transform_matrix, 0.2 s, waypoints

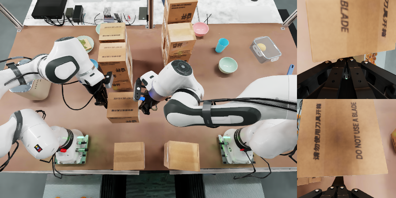R 132 62 304, -9 43 -90, 99 -2 -11, 0. L 142 236 305, -44 -24 -86, -89 -1 46, 1. Camera -96 15 1025, 36 1 -93, 0 -100 -1
right matrix: 0.067 0.994 -0.092 0.132 0.904 -0.021 0.426 0.062 0.422 -0.111 -0.900 0.304; gripper: 0.000
left matrix: 0.120 -0.888 -0.444 0.142 -0.971 -0.012 -0.239 0.236 0.207 0.460 -0.864 0.305; gripper: 0.001

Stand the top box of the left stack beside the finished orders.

right matrix: 0.027 0.994 -0.103 0.118 0.886 0.024 0.463 0.085 0.463 -0.104 -0.880 0.270
left matrix: 0.116 -0.884 -0.453 0.126 -0.964 0.009 -0.264 0.209 0.238 0.467 -0.852 0.268; gripper: 0.000
